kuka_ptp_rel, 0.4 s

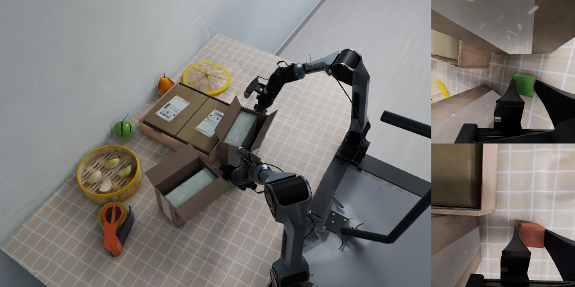R joints 0 108 -62 2 34 -5, 388 -296 25, 26 2 -97, 6 -100 0, 42. L joints -40 103 -52 25 14 22, 318 54 25, 43 -23 -87, -90 -14 -41, 43. Camera 1 692 1140, 32 -53 -79, -85 -52 0

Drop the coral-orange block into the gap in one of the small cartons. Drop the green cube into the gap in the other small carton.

R: PTP_REL {A1 0.40, A2 -0.23, A3 0.36, A4 -0.32, A5 -0.41, A6 0.75}
R: GRIP(26.6)
L: PTP_REL {A1 -0.22, A2 0.10, A3 0.02, A4 1.84, A5 0.12, A6 -1.98}
L: GRIP(26.7)
